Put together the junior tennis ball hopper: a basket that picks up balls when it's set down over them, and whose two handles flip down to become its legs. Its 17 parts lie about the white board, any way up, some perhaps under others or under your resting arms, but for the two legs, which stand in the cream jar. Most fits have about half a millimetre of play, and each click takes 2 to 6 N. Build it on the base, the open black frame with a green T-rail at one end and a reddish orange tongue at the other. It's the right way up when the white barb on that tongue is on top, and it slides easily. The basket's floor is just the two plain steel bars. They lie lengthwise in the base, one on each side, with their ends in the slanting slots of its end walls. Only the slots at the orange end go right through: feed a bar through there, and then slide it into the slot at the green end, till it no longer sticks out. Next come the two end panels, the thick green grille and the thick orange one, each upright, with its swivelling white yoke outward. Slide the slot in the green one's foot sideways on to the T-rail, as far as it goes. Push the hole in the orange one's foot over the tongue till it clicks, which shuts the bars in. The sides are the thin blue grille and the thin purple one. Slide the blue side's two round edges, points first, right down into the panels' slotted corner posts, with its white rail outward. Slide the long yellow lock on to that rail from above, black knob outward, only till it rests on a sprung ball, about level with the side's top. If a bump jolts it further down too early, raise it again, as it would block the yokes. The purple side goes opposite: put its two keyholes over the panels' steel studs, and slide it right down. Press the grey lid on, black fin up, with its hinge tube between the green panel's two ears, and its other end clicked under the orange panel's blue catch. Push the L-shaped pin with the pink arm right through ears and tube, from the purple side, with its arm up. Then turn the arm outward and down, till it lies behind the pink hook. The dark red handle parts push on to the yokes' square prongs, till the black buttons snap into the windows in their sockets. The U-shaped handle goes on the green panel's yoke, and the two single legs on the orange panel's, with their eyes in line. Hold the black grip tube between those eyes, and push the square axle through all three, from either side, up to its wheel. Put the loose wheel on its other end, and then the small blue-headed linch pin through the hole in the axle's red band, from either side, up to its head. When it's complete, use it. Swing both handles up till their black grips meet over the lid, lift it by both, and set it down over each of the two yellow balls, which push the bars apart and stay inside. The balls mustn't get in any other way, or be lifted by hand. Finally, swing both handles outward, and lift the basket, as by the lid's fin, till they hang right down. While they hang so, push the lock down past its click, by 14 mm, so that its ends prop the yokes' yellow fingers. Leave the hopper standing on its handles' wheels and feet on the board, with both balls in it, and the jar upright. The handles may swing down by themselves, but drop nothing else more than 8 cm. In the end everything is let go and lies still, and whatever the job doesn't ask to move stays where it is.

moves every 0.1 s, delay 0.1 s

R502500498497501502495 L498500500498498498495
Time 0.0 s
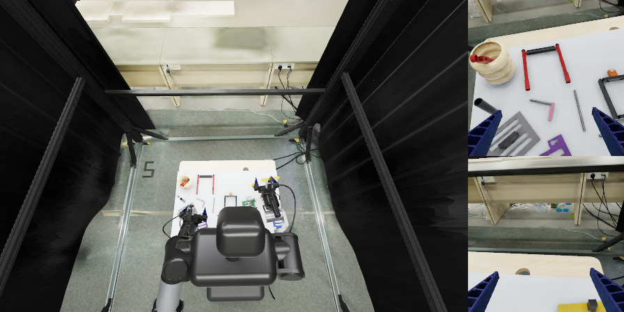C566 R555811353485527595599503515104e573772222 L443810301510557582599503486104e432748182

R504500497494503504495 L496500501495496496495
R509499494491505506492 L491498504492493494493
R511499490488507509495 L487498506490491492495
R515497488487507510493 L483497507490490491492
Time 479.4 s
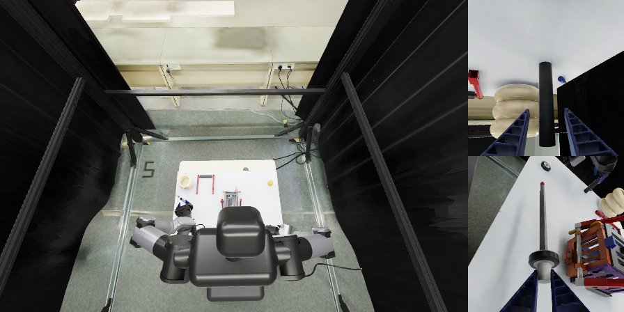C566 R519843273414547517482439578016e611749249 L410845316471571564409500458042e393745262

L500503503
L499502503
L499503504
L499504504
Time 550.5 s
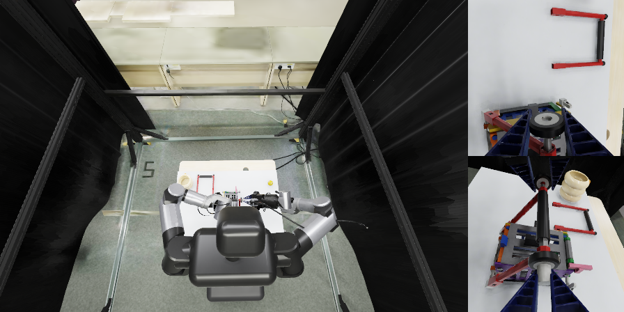C566 R518817313413548512498472596015e609725280 L472821313473590534499465594036e428733299

L503500501
L502500501e505493504
Le504493504
hold
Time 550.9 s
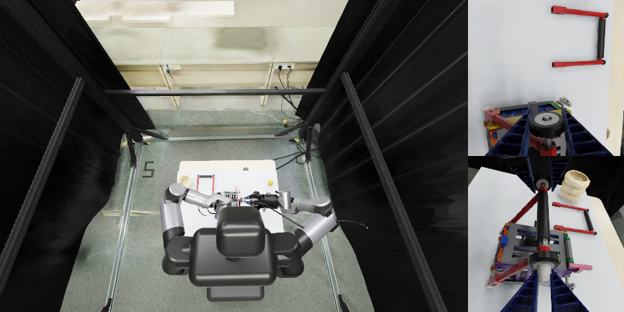C566 R518817313413548512498472596015e609725280 L473821313473590534498465594036e429732300

hold
hold
L503500500
L505500500
L504500500
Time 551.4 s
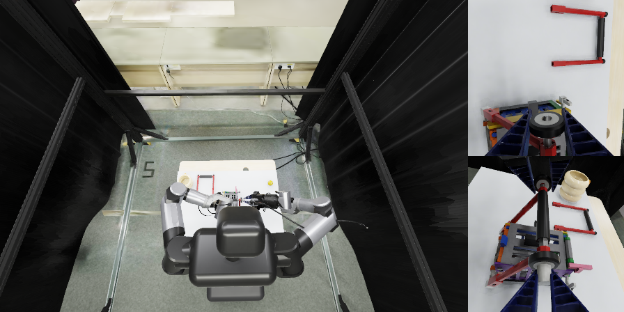C566 R518817313413548512498472596015e609725280 L473821314473590534499465594036e430732300

L504500500
L506500500e508493504
L506500500e509492504
L505500500
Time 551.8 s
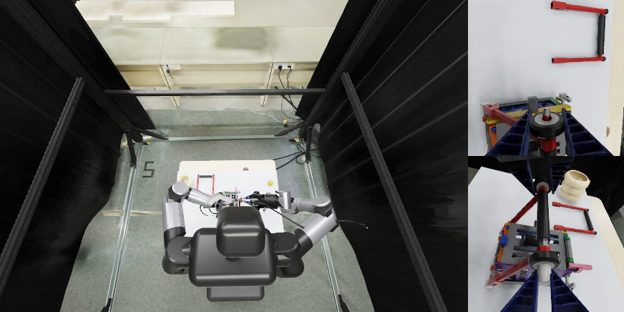C566 R518817313413548512498472596015e609725280 L476821314473590534498465594036e433731301

L504500500
L504500500
L502500500
hold
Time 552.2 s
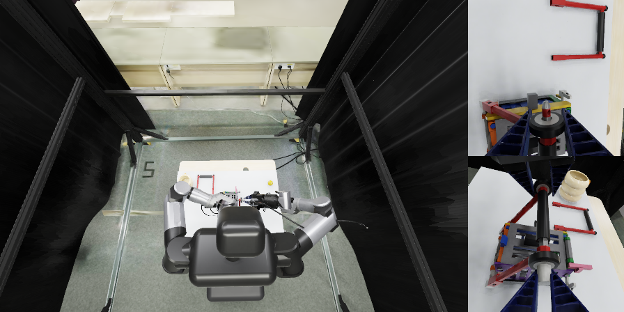C566 R518817313413548512498472596015e609725280 L477821314473590534499465593036e435730302

Le502496502
Le502496502
hold
hold
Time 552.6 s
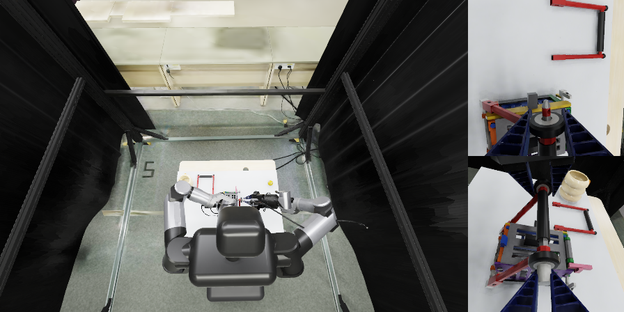C566 R518817313413548512498472596015e609725280 L477821314473590534498465594036e435729302

hold
L501500500499500500518
L501500500499500500518
L501500500500500500515
hold
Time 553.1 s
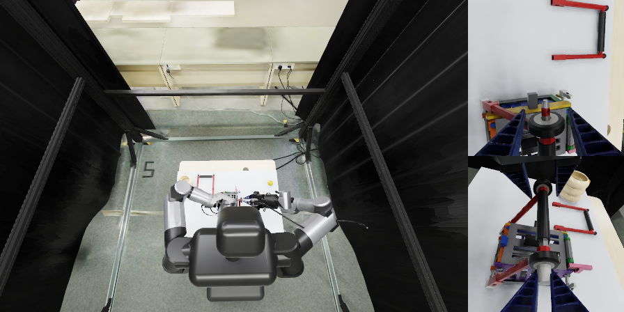C566 R518817313413548512498472596015e609725280 L477821314473590533498465594051e436729302

hold
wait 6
L501495498
L502490496
L505482493
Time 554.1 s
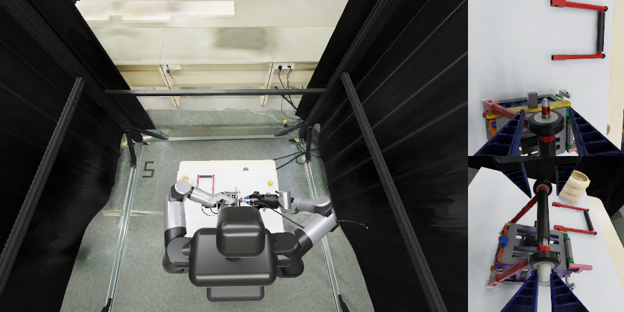C566 R518817313413548512498472596015e609725280 L477819313473590533499465594052e436729302

L506477492
L500478493500498499500
L492480495501495498500e494478505
L485488498502489496493e490480503
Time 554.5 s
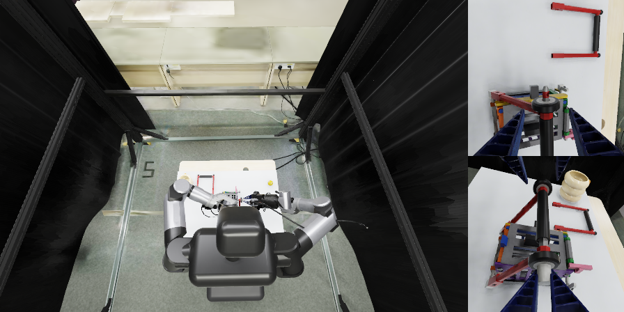C566 R518817313413548512498472596015e609725280 L478811310473590533495465593052e436725303

L483494501503485495493
L482499501503483495491
L484501501503483495494
L483503501503483495493
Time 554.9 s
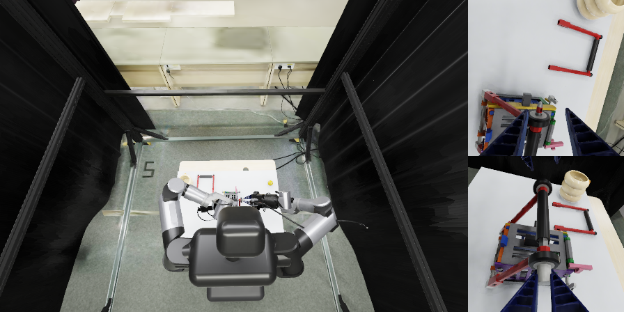C566 R518817313413548512498472596015e609725280 L471809311472591531472461588043e430721303

L482503501503482495495e483501496
L480504502503482495493e481502494
L480505502503483495495
L480506501503482494500
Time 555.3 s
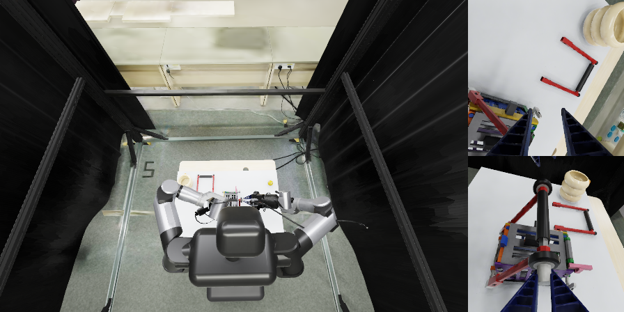C566 R518817313413548512498472596015e609725280 L463810312470591529447459575034e423723301

L480507502503482494500
L478508502503483495500e473517483
L478508503503483495500e471521479
L476510501502481494500
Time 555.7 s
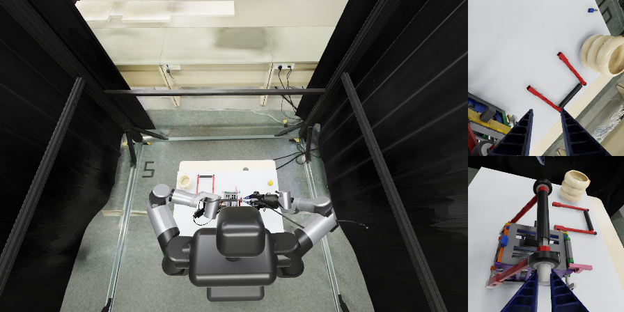C566 R518817313413548512498472596015e609725280 L455813313470592527427460556033e413727295

L476509503503481494500
L476510504503481495500e475527468
L475511503503481495500
L474511503503481495500
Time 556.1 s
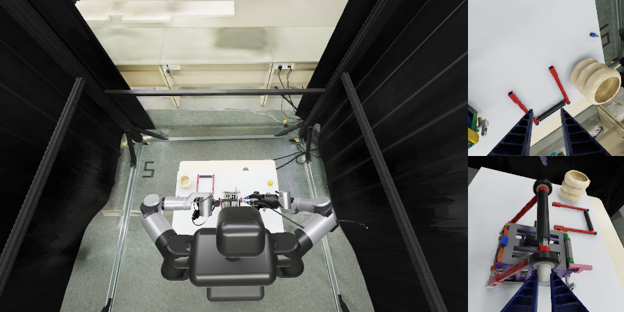C566 R518817313413548512498472596015e609725280 L445817314471593524412464532033e403736283

L474511504503481494500
L474512504503481494500
L474513504503481495500
L475513504503481495500
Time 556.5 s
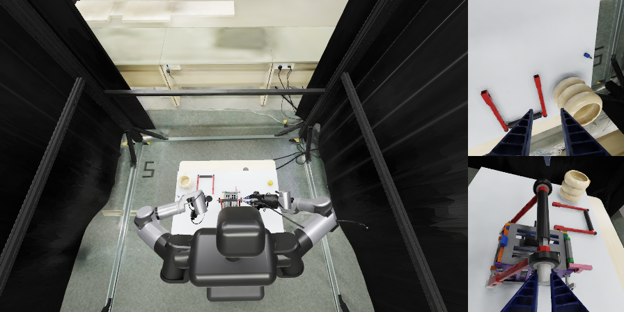C566 R518817313413548512498472596015e609725280 L436820316472594521405470509033e397743272

L476513504503482494500
L476513504503482494500
L476514504503481495500e504521471
L477514505503481495500e507521473
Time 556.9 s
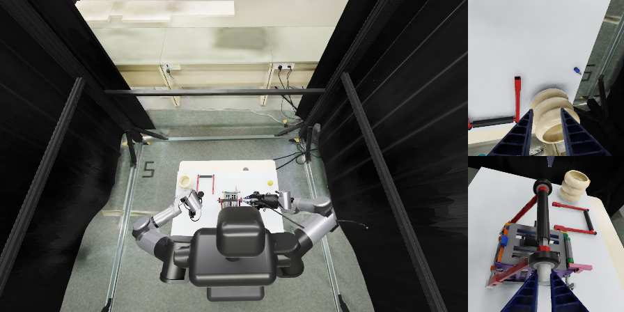C566 R518817313413548512498472596015e609725280 L425826318474595519405478479033e396750259

L477514504503481494500
L477514505504481494500
L478514504504481495500e514519480
L479514504503481495500
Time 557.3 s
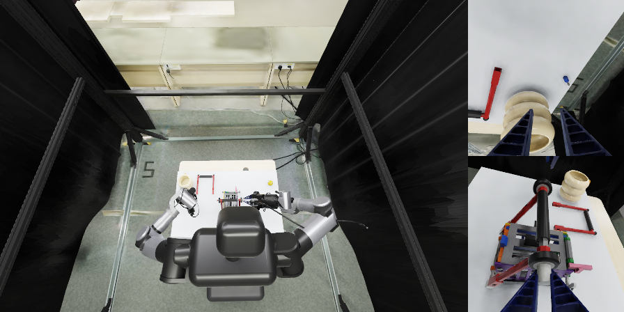C566 R518817313413548512498472596015e609725280 L416832320476596518413487453033e400757251

L479514504503482494500
L478516506503482495500
L477518505503482495500e521516492
L486511503502489497500e518513494
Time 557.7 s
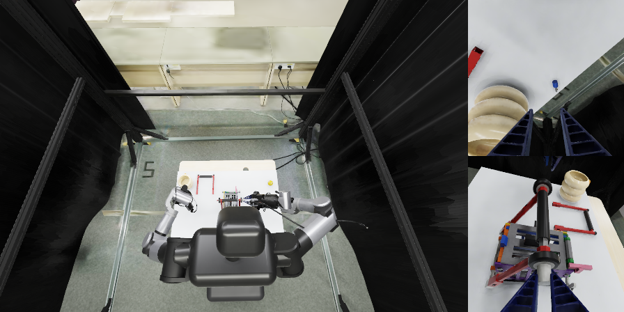C566 R518817313413548512498472596015e609725280 L408838323479596517428496431033e406764246

L489512501501495499500
L490514504501497499500
L488513503500497499500e515508501
L491510504500498499500e519510501
